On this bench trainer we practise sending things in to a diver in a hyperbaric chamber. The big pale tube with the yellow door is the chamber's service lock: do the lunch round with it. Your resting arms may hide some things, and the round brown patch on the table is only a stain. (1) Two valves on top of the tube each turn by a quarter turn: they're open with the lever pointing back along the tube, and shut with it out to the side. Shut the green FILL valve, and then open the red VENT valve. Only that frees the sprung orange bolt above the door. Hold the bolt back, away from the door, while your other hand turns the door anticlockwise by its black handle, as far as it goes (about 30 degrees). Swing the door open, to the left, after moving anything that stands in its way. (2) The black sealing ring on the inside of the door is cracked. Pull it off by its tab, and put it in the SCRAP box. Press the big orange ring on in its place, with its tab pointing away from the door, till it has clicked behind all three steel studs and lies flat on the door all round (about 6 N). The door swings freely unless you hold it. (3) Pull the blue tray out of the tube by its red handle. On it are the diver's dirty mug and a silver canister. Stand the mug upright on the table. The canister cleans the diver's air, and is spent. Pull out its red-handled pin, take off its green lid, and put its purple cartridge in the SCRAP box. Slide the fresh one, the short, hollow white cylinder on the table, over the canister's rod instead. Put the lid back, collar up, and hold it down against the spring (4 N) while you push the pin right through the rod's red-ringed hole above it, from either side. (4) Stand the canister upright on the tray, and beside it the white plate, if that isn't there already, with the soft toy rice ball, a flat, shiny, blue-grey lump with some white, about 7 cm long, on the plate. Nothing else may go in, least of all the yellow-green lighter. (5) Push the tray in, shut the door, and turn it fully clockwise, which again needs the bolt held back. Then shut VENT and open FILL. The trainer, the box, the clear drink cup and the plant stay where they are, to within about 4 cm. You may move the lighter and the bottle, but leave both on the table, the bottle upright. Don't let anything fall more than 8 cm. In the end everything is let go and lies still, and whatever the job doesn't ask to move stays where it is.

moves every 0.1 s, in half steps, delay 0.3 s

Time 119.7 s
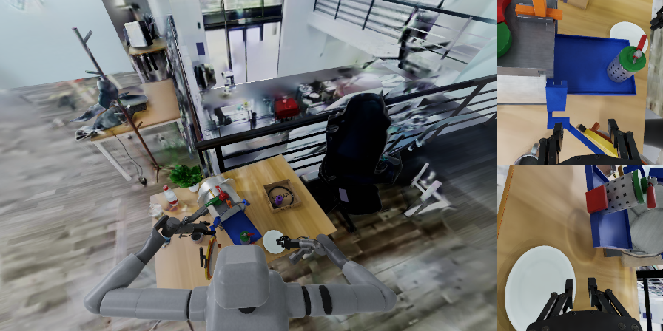C549 R540798351416547526469418548019e622721274 L444762358558576530564482425060e369702269

R557550490522500486500 L426528498492476501500
R555546492522502486500 L428530494492476501505
R551546490519502488500 L428532494492476503500
R531530489509500493500 L430534494493478505500
R515516494 L430534494493478505500
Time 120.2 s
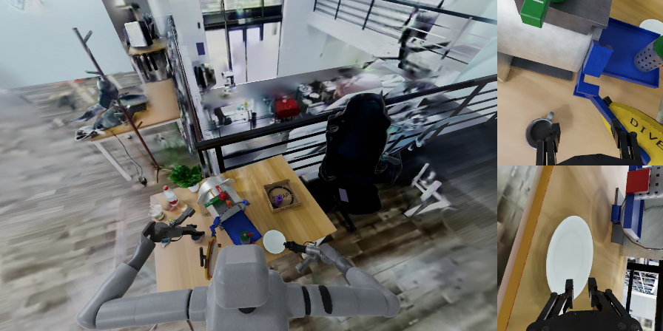C549 R553809349421549537460413529019e623720271 L425767358550578537578477441067e369702260

R504504498 L430536494494478503500
R504504498 L430536494493478505500
R504504498 L430538494493478505500
R506504499 L430540494493478505500
R506504499 L430544494493478507500
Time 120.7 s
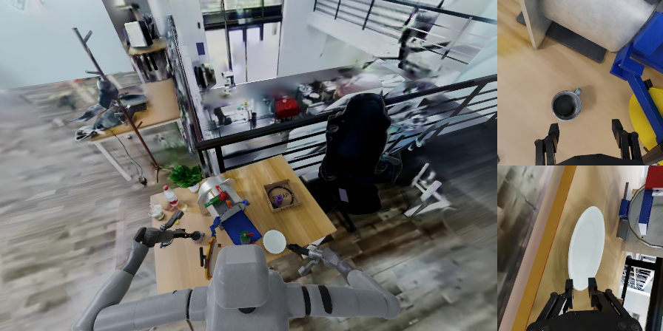C549 R558813348423549540457413524019e623721270 L408776358539582541589478459069e370702254

R504504498 L430544494493478507500
R504504498 L432544495493480507500
R506504499 L432544495493480509500
R506504499 L432546495493480509500
R504504498 L432546495493480509500
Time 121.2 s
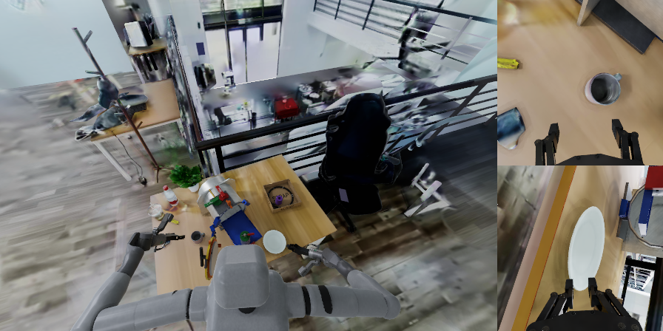C549 R558813348423549540457413524019e623721270 L390786357526586543596482479069e370702254

R504504498 L432548497495480510500
R506504499 L434548497495480510500
R506504499 L432550495493480509500
R504504498 L430550496495480511500
R504504498 L434548497495482511500
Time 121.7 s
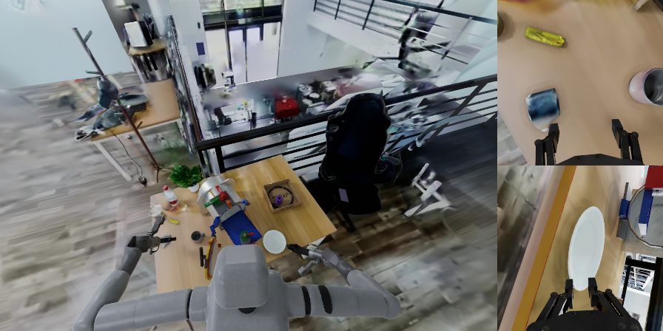C549 R558813348423549540457413524019e623721270 L372797356510590543599490498069e369702257

R506504499 L440546495495484511500
R506504499 L466526498495490506500
R504504498 L490510497
R504504498
R506504499
